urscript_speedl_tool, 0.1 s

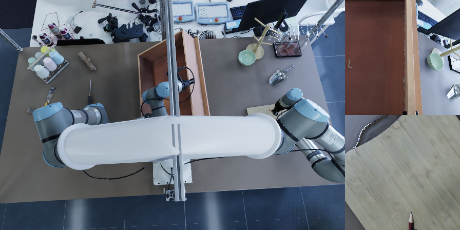R 718 1561 530, 1 100 -1, -46 0 -89, 6. L 105 1281 621, 50 72 49, 79 -60 7, 11. Camera 1633, 0 95 31, 100 0 0

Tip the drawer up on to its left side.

speedl(in_tool([0.000, 0.000, 0.000, 0.00, 0.00, 0.00]), a=5) # right
rq_move(254) # right
speedl(in_tool([0.025, -0.018, -0.050, -0.15, -0.01, -0.07]), a=5) # left
rq_move(255) # left
